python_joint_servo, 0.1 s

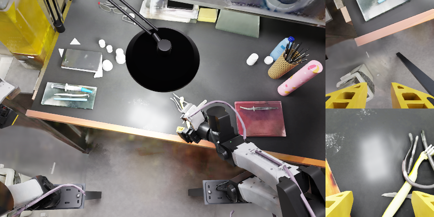R joints 24 72 16 10 -16 -19, 247 -151 46, 50 53 -69, 75 -66 4, 60. L joints 32 81 70 -72 14 62, 240 415 169, 22 -14 -97, -51 -86 1, 23. Camera 1 -1 873, 34 -7 -94, -3 -100 7
right.servo_j([0.410, 1.261, 0.286, 0.171, -0.280, -0.338])
right.gripper.move(0.060)
left.servo_j([0.554, 1.416, 1.217, -1.258, 0.240, 1.075])
left.gripper.move(0.023)

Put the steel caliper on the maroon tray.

right.servo_j([0.318, 1.372, 0.485, 0.058, -0.362, -0.392])
right.gripper.move(0.065)
